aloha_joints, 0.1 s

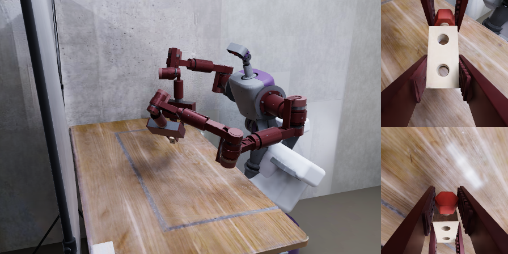R joints 29 99 9 -62 97 102 -155, 433 36 148, 0 0 -100, -73 68 0, 25. L joints -16 75 -16 -64 -128 94 76, 476 83 138, -47 -55 -69, -76 65 -1, 29. Camera 967 1679 804, -32 -88 -34, -94 34 0
[-0.284, 1.305, -0.276, -1.109, -2.240, 1.647, 1.335, 0.32, 0.507, 1.723, 0.153, -1.083, 1.695, 1.775, -2.703, 0.27]

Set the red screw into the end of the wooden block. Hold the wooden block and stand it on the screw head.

[-0.284, 1.305, -0.277, -1.109, -2.240, 1.647, 1.335, 0.00, 0.489, 1.726, 0.178, -1.082, 1.664, 1.787, -2.702, 0.00]
